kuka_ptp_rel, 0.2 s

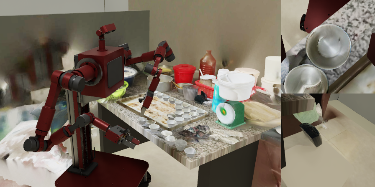R joints 81 -63 -75 -135 21 59 -7, 395 -439 79, 93 -3 -36, 9 -95 31, 92. L joints -20 108 22 -76 -140 67 89, 298 -52 87, -36 -9 -93, -25 97 0, 76. Camera 850 -1618 820, -32 88 -34, 94 34 0

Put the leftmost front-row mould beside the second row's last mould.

L: PTP_REL {A1 0.42, A2 0.11, A3 0.38, A4 0.03, A5 0.16, A6 -0.19, A7 0.32}
L: GRIP(80.7)
